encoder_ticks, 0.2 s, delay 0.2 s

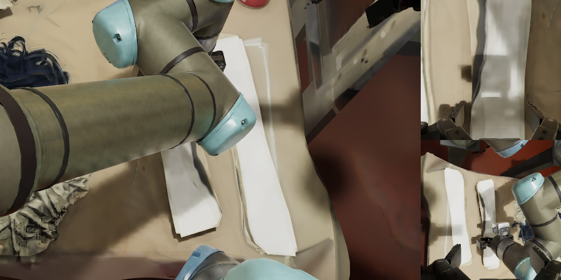R joints 56 -107 94 -66 -74 -36, 372 -302 388, 0 35 -94, 0 94 35, 88. L joints 33 -57 93 -127 -90 -63, 460 -177 22, 0 0 -100, -11 99 0, 81. Camera 3 2 858, 39 -25 -89, -10 -97 23
2680,832,3115,1298,1209,1642,88,2419,1400,3104,607,1022,1331,81

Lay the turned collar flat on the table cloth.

2680,832,3115,1298,1209,1642,88,2418,1403,3108,602,1021,1331,71
